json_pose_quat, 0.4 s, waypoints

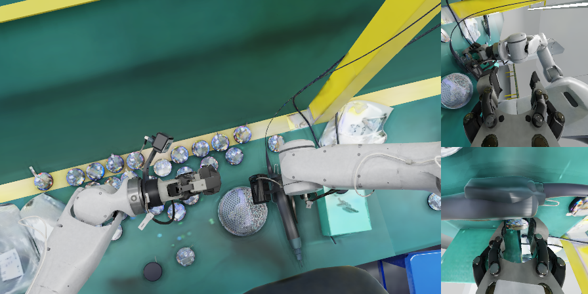R 321 -197 12, -3 -18 -98, 100 -8 -1, 46. L 347 17 227, -5 -100 8, -16 9 98, 62. Camera 235 35 1176, 18 -5 -98, -24 -97 0
{"right": {"position": [0.321, -0.197, 0.012], "rotation": [0.057, 0.733, 0.675, -0.070], "gripper": 0.046}, "left": {"position": [0.347, 0.017, 0.227], "rotation": [0.734, 0.674, -0.072, 0.044], "gripper": 0.062}}

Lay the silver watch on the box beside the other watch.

{"right": {"position": [0.324, -0.196, 0.016], "rotation": [0.060, 0.733, 0.674, -0.066], "gripper": 0.029}}
